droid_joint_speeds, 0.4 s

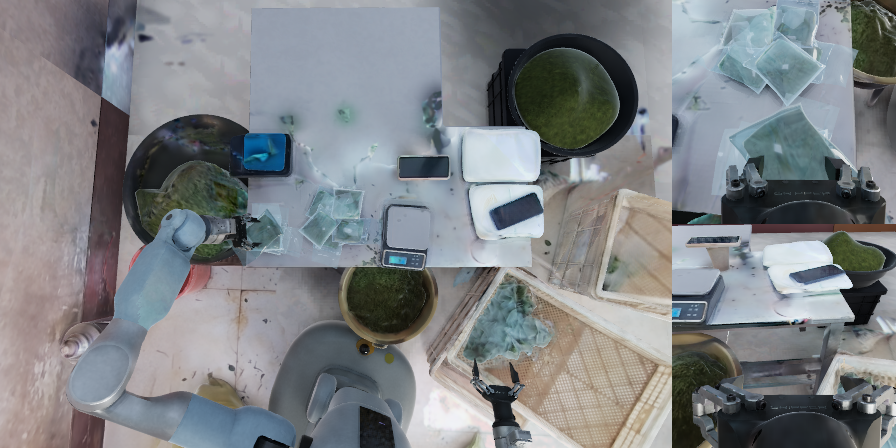R joints -111 77 73 136 18 -33 -38, 297 -336 133, 78 20 -59, 26 -97 1, 104. L joints 84 20 -24 -85 -54 0 54, 412 471 134, 19 -38 -90, -91 -42 -1, 66. Camera 420 199 1253, 9 5 -99, 35 -94 -1

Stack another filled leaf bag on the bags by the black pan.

[0.00, 0.00, 0.00, 0.00, 0.00, 0.00, 0.00, 0.00, 0.56, -0.02, -0.30, 0.10, -0.01, -0.14, -0.20, 0.43]
